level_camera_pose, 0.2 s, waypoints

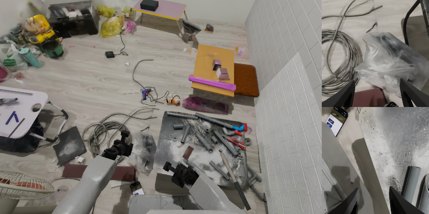R 82 981 123, -27 95 15, 48 -1 88, 38. L -208 953 293, 18 83 54, 95 0 -31, 58. Base. Camera 1083, 0 86 50, 100 0 0
R520745281473595515548499588038 L448738323518583554595500469058 B500500500

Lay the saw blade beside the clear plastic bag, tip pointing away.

R520745281474595515548499588039 L448738323517583554595500469059 B497528534
